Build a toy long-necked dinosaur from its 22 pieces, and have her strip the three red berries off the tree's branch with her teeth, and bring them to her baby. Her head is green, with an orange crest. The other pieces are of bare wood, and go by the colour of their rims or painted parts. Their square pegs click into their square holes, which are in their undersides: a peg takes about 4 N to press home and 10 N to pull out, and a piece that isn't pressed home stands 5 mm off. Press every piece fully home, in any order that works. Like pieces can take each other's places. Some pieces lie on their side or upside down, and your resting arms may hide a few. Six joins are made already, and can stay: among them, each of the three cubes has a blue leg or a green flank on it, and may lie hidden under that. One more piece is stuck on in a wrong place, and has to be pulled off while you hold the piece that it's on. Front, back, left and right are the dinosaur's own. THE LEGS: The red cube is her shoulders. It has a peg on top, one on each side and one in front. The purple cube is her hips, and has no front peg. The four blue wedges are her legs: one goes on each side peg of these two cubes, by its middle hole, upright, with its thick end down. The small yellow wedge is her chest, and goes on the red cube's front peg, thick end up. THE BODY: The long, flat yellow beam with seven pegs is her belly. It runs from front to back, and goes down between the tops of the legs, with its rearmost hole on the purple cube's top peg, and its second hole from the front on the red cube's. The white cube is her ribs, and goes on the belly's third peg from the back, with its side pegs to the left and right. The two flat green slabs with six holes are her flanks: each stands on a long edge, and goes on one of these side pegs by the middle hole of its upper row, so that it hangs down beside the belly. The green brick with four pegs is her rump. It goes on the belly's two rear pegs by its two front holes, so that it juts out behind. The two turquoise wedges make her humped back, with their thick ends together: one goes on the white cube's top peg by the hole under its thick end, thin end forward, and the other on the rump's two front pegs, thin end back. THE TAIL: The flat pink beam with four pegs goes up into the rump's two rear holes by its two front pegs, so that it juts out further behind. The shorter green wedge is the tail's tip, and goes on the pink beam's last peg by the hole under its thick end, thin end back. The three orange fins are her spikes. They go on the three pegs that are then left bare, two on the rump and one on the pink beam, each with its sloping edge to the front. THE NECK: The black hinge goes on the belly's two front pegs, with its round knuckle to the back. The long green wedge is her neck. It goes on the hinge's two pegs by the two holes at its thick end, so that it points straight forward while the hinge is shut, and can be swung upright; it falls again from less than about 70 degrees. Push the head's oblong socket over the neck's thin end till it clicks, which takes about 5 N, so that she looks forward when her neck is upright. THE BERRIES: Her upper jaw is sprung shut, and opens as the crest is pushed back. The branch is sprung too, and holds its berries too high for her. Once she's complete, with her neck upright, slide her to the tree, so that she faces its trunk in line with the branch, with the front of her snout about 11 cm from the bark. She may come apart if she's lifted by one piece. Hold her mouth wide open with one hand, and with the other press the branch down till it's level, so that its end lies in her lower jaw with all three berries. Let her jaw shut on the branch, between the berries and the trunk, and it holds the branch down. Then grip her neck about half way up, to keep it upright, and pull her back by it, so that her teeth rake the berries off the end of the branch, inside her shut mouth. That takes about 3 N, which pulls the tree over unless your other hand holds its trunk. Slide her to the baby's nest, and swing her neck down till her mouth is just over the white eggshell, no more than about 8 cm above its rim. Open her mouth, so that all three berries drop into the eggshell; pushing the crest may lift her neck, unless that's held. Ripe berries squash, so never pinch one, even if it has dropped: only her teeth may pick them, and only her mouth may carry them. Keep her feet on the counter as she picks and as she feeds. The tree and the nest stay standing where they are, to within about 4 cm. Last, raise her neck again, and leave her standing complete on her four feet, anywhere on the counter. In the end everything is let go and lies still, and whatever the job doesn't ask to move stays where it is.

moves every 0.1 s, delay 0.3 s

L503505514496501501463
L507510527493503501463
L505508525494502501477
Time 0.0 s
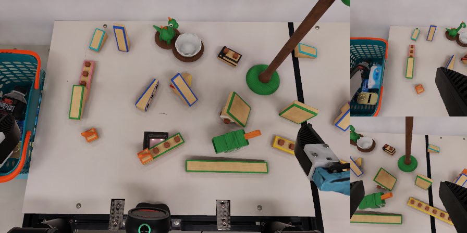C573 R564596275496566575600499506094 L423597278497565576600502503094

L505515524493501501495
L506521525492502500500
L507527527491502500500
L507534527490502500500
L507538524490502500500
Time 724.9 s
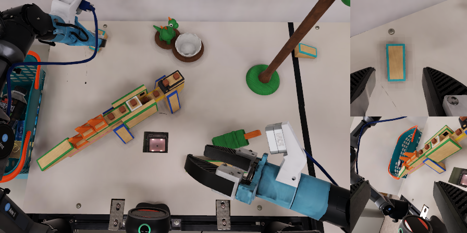C573 R510611266411531535543583536079 L439662358515588544592503462058

L495508499
L495508499
L495508499
L495508499
L495508499
L496508499
L496507499
L498505499
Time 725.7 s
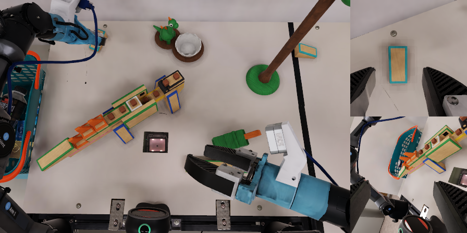C573 R510611266411531535543583536079 L439662359515588544593503462058

L499503499
L499503499
L499503499
L499503499
L499503499
L499503499
L499503499
L499503499
L499502499
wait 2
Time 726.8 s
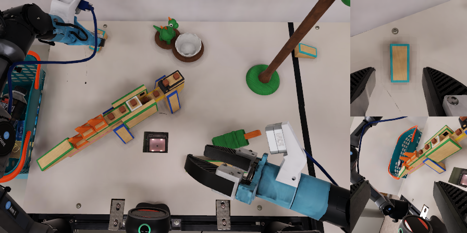C573 R510611266411531535543583536079 L438663359515589544593503463058

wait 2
L502507504
L503514508
L504517509
L505514509
L505506508
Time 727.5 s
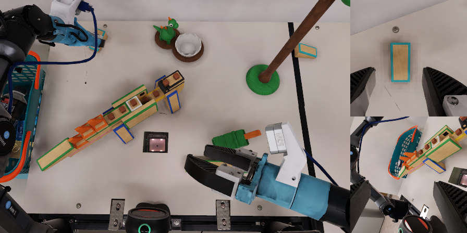C573 R510611266411531535543583536079 L437666359514589543593503463058

L506501509503501500500
L507500509503501500500
L507501509
L507502508
L507503507
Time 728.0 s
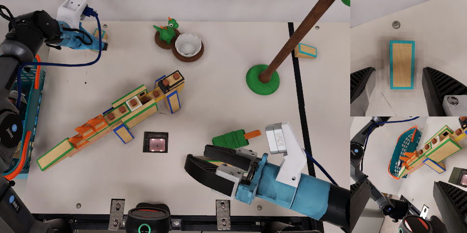C573 R510611266411531535543583536079 L437672361513589543593503464058

L507501507
L506498506
L506496505
L505495504502501500460
L505495504502501500460
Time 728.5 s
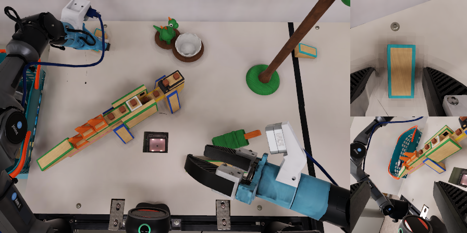C573 R510611266411531535543583536079 L438675362513589543593503464058

L505495504502501500460
L505495503501501500470
L505495503501501500470
L505495503501501500470
L505495502
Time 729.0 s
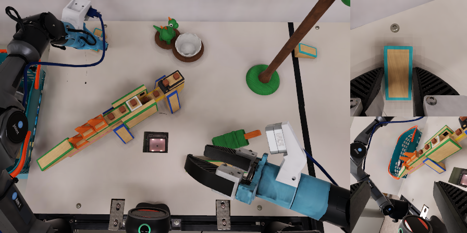C573 R510611266411531535543583536079 L438675363513589543593504463031

L504495502
L504496502
L505496502
L505495502
L504495502
L504496502
L504495502
L505496502
L504495502
L504495502
L505495502
L504495502
L503497501
L501499500
L500500500500500500490
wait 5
L501488500
L501476500
L506465487500503501490
L512455475500506502490
L518449462500509504490
L523451454499512505490
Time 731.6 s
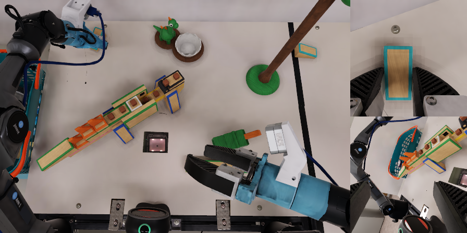C573 R510611266411531535543583536079 L438672362513590542593504463031

L525455449499513506490
L525458447498513506490
L521465451499512505490
L519471455499511505490
L516476459498511505490
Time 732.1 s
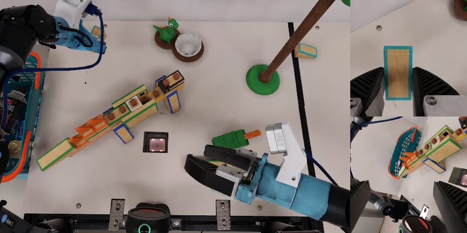C573 R510611266411531535543583536079 L446652346513590542587510451031

L516479459498511505490
L517480458498511505490
L517481457499510505490
L517484456499510505490
L517486456499511505490
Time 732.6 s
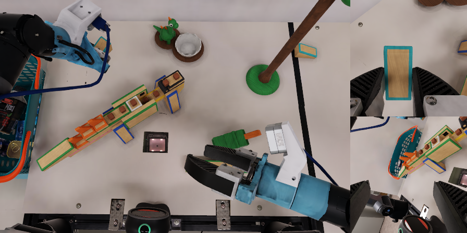C573 R510611266411531535543583536079 L453641330514591539579514440031

L517488456498510504490
L517490456498510505490
L516493456498509505490
L514495460498509504490
L509497468498507503490
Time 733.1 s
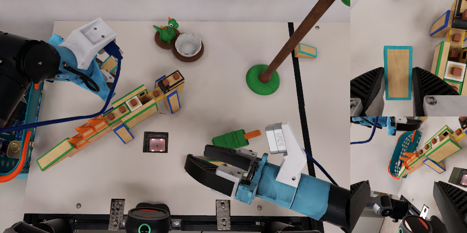C573 R510611266411531535543583536079 L460635314514592537567519428031

L507500474499505503490
L506502478499504503490
L505503480499504503490
L504503483499503502490
L503502486
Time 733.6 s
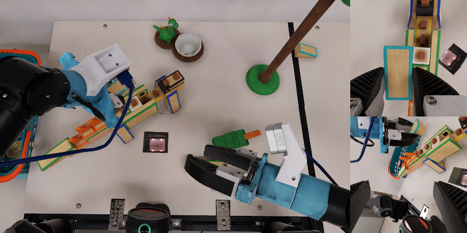C573 R510611266411531535543583536079 L466635301513593534558521422031

L503501487500502501490
L503500489
L503499490501502501490
L503499491501502501490
L502499494
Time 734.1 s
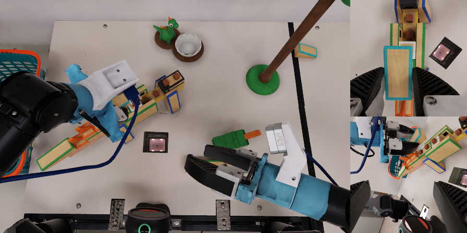C573 R510611266411531535543583536079 L467637296513594533556521420031

L502498496
L501497498
L501497499
L501496499
L501497499
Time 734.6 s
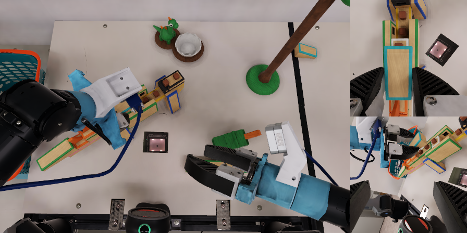C573 R510611266411531535543583536079 L467637294512594532554521419031

L501497499
L501497499
L501496499
L500496499
L500497499
L500498500
L500498499
L500498499
L500498500
L500498500
L500498500
L500498500
L500498500
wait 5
L501501500
L500502500
